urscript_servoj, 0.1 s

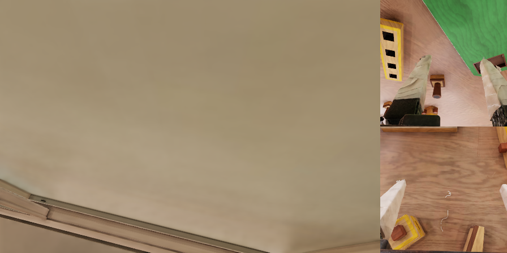R joints -5 130 -43 -45 63 -104, 142 -224 76, -10 85 -52, 100 7 -6, 100. L joints -16 108 -40 -33 18 30, 197 256 82, -11 9 -99, -69 -72 2, 48. Camera 521 97 952, -45 -9 -89, -19 98 0
servoj([-0.0859, 2.2658, -0.7530, -0.7770, 1.1047, -1.8157]) # right
rq_move(1) # right
servoj([-0.2754, 1.8929, -0.7005, -0.5758, 0.3087, 0.5176]) # left
rq_move(133) # left

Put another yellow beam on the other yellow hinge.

rq_move(0) # right
servoj([-0.1034, 1.8588, -0.7175, -0.5545, 0.2051, 0.7199]) # left
rq_move(129) # left
